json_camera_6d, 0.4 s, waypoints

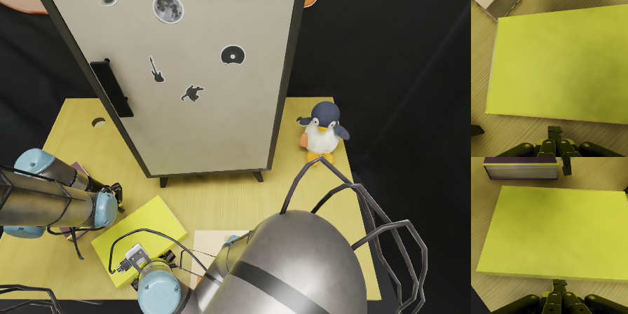R -238 311 797, -31 18 93, 73 -58 36, 0. L -368 165 885, 32 49 81, -70 70 -14, 0. Camera 902, -1 -53 -85
{"right": {"position": [-0.238, 0.311, 0.797], "rotation": [-0.609, -0.791, -0.052, 0.728, -0.584, 0.358], "gripper": 0.000}, "left": {"position": [-0.368, 0.165, 0.885], "rotation": [0.634, 0.522, -0.571, -0.702, 0.698, -0.142], "gripper": 0.000}}

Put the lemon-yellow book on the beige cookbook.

{"right": {"position": [-0.239, 0.321, 0.815], "rotation": [-0.609, -0.792, -0.054, 0.728, -0.584, 0.358], "gripper": 0.000}, "left": {"position": [-0.367, 0.177, 0.903], "rotation": [0.634, 0.521, -0.572, -0.702, 0.697, -0.144], "gripper": 0.000}}
